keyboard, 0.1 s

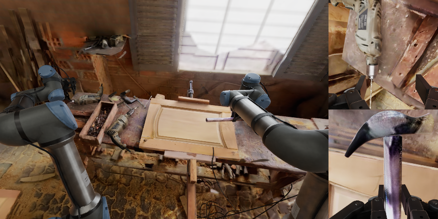R 465 813 741, 0 100 0, 7 0 -100, 25. L -618 812 911, -6 91 41, 24 41 -88, 69. Camera 995, 2 71 70, 100 -3 0

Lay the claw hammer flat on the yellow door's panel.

R> a26 r1 w5 e2 x24
